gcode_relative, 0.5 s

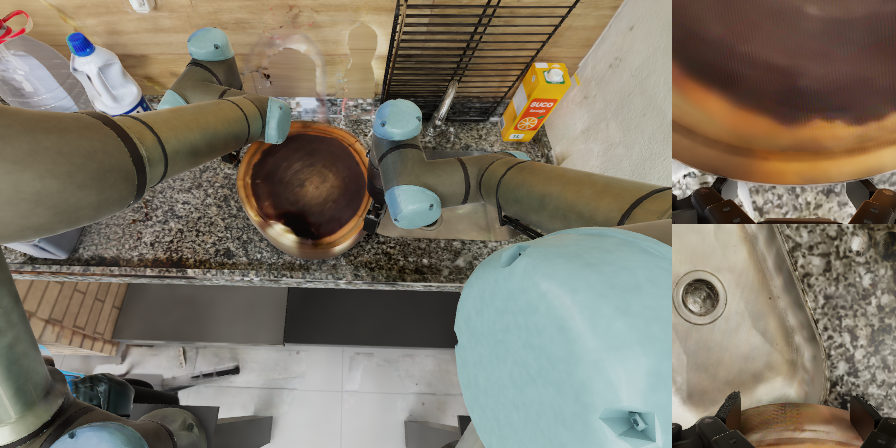R 487 -86 23, -1 0 -100, -92 39 1, 88. L 664 250 24, 0 1 -100, -93 37 0, 87. Camera 87 -6 745, 46 2 -89, 3 -100 -1

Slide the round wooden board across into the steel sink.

T1 G91 G1 X-12.5 Y1.1 Z0.0 A-0.1 B0.1 C-5.6 S87.5
T2 G91 G1 X16.3 Y-18.1 Z0.1 A0.2 B0.1 C-5.3 S87.6
